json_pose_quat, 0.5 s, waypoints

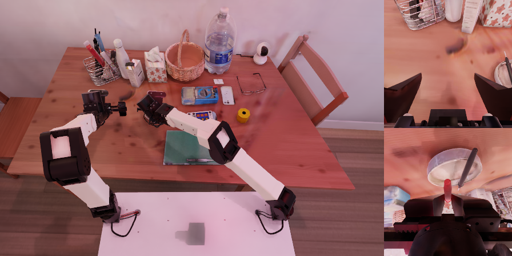R 463 167 62, 75 11 -66, -2 99 15, 11. L 429 361 108, 74 2 -67, 3 -100 0, 86. Camera -165 32 923, 51 -2 -86, -1 -100 2
{"right": {"position": [0.463, 0.167, 0.062], "rotation": [0.408, 0.020, 0.910, 0.072], "gripper": 0.011}, "left": {"position": [0.429, 0.361, 0.108], "rotation": [0.005, -0.915, -0.012, -0.404], "gripper": 0.086}}

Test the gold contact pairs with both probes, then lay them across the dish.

{"right": {"position": [0.466, 0.168, 0.036], "rotation": [0.422, 0.022, 0.904, 0.061], "gripper": 0.006}, "left": {"position": [0.428, 0.360, 0.107], "rotation": [0.009, -0.915, -0.007, -0.404], "gripper": 0.088}}
